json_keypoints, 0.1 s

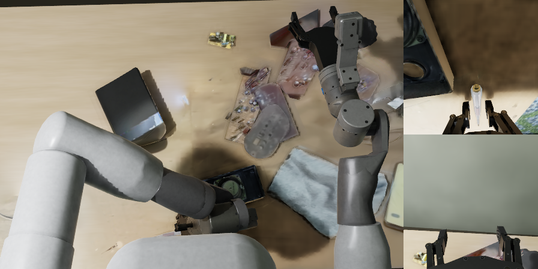R 576 -237 250, 96 13 -25, 13 -99 -1, 72. L 168 49 19, -5 33 -94, -99 -16 0, 23. Camera 112 3 1172, 24 -1 -97, -3 -100 0
{"right": {"points": [460.6, -252.9, 280.3, 569.6, -191.5, 250.8, 581.9, -283.0, 250.0]}, "left": {"points": [174.8, 9.5, 131.7, 147.2, 46.1, 18.7, 189.7, 52.8, 18.7]}}

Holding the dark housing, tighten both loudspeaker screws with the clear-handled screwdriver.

{"left": {"points": [174.0, 9.4, 128.6, 148.7, 46.5, 15.7, 186.1, 52.4, 15.6]}}
